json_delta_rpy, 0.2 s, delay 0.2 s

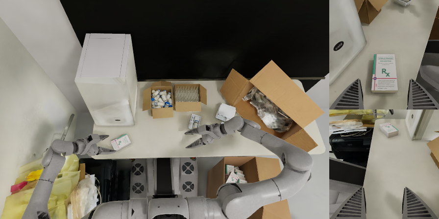R 391 -142 103, -1 70 -71, 100 1 0, 78. L 383 320 83, 30 -57 -77, -88 -47 0, 96. Camera -6 22 1335, 44 -2 -90, -2 -100 1

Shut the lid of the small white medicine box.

{"done": true}
